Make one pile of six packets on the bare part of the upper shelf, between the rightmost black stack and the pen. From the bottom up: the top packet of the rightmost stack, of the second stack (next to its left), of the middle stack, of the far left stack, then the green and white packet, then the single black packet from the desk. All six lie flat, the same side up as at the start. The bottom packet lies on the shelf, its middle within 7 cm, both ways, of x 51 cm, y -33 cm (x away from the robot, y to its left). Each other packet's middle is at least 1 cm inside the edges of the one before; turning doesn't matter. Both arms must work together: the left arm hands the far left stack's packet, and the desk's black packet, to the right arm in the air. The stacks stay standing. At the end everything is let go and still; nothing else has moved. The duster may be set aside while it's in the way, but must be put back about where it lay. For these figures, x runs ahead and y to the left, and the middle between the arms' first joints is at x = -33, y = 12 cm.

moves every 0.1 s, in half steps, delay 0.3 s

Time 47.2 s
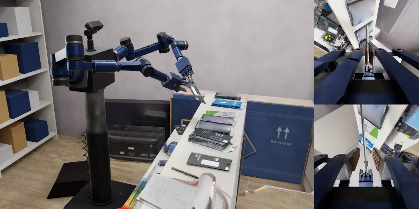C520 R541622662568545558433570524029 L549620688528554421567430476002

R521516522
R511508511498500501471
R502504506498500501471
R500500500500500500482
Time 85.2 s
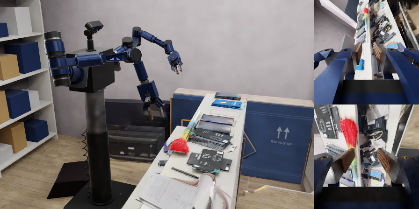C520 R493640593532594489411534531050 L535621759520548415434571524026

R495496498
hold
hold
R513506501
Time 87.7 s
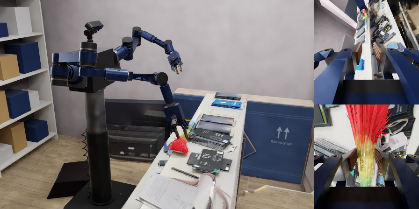C520 R529670591533594489412535532035 L535621759520548415434571524026

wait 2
R496498501502500506490
R496496501505500513490
R497498503508500521490
R498498505509500524490
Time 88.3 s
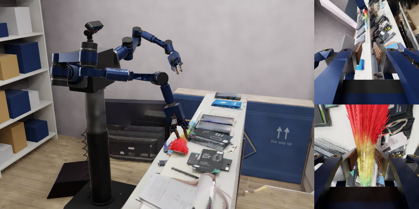C520 R528670591532594489411534532035 L535621759520548415434571524026

R500502506507500519490
R503506507505500513490
R502506506503500507517
R502502506501500502517
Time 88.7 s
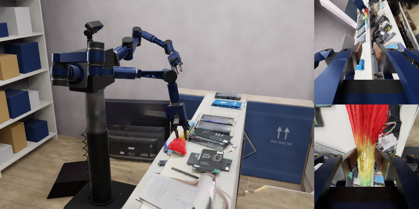C520 R527669591519598494408520533035 L535621759520548415434571524026

R499502503500500500514
hold
hold
hold
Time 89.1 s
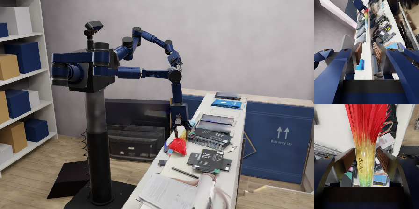C520 R527670592513599496407513533049 L535621759520548415434571524026

hold
hold
hold
hold
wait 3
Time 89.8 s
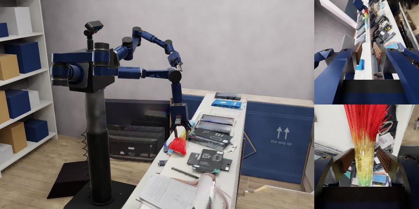C520 R527670593513599496407513533050 L535621759520548415434571524026

hold
hold
hold
R498496501500500500494
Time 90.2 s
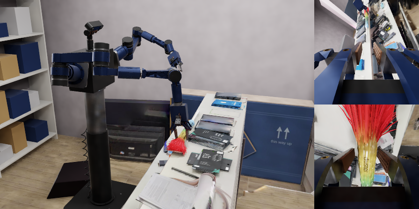C520 R527670593513599496407513533050 L535621759520548415434571524026

R494494502500500500494
R496496501500500500471
R500498500500500500475
R500500500500500500484
R501500502500500500487
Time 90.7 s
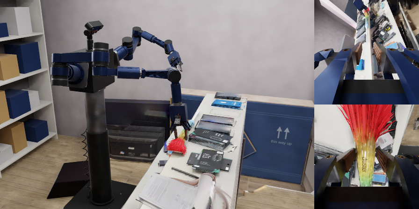C520 R526670593512599496407513533041 L535621759520548415434571524026

R500500500500500500487
R500500500500500500487
R502498499497500493490
R502496499494498485490
R500494494490498474490
R504494492487500464490
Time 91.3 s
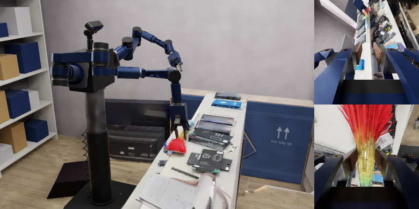C520 R526670593513599496407514534034 L535621759520548415434571524026

R499498492488500468490
R498504494490498474490
R500506494492498479490
R499506496494500483490
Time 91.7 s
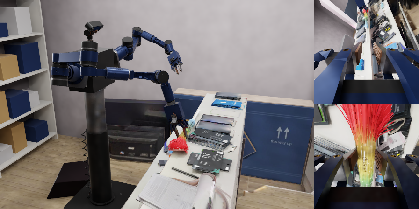C520 R528669593534593488412536531034 L535621759520548415434571524026

R499504496497500493514
R497502499500500500514
R500500500500500500512
hold
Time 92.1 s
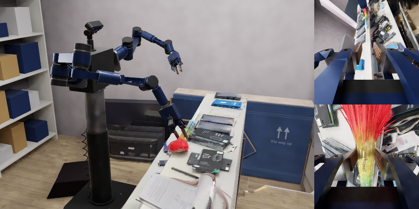C520 R528669592547587484418550529034 L535621759520548415434571524026

hold
hold
hold
hold
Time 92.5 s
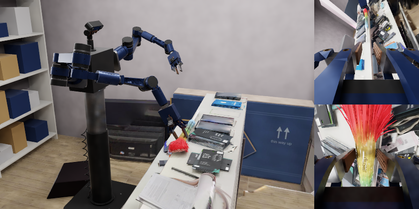C520 R528670592547587484418550529045 L535621759520548415434571524026

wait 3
R493488503
R487474505
R469444507
R452418514
R429412505
R409416498
R398424491
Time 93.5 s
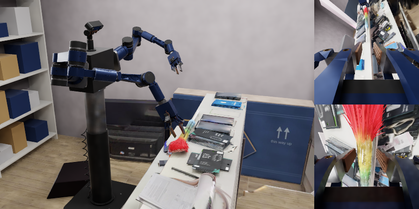C520 R523662594547587484418549529045 L535621759520548415434571524026

R393430489
R401436486
R410440487
R437460491
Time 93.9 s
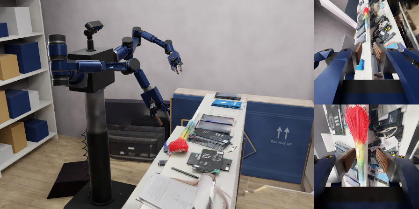C520 R503646594547587484418549529045 L535621759520548415434571524026

R464474494
R484488497
R497496499
hold
